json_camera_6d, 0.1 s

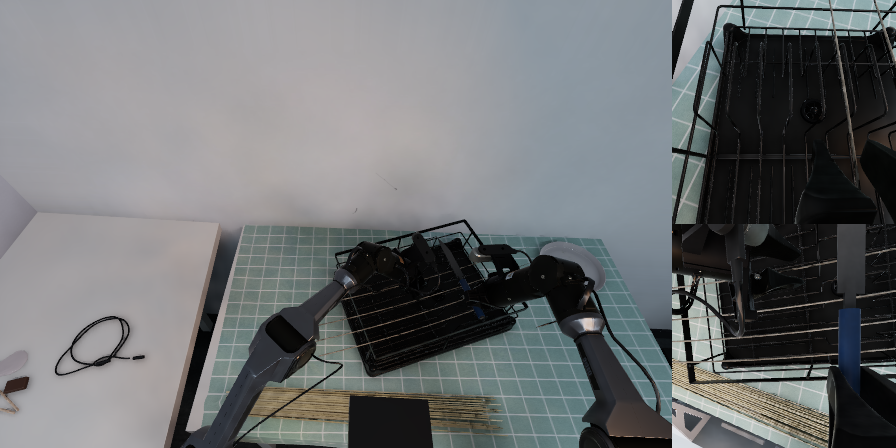R 305 166 765, -27 38 88, 95 0 30, 15. L 220 146 910, 63 34 70, 29 73 -62, 29. Camera 925, 0 -63 -77
{"right": {"position": [0.305, 0.166, 0.765], "rotation": [-0.118, -0.925, 0.362, 0.954, -0.005, 0.299], "gripper": 0.015}, "left": {"position": [0.220, 0.146, 0.910], "rotation": [0.721, -0.593, -0.359, 0.289, 0.728, -0.621], "gripper": 0.029}}

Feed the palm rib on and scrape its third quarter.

{"right": {"position": [0.305, 0.166, 0.765], "rotation": [-0.118, -0.925, 0.362, 0.954, -0.004, 0.299], "gripper": 0.000}, "left": {"position": [0.221, 0.143, 0.906], "rotation": [0.716, -0.593, -0.367, 0.289, 0.731, -0.618], "gripper": 0.023}}
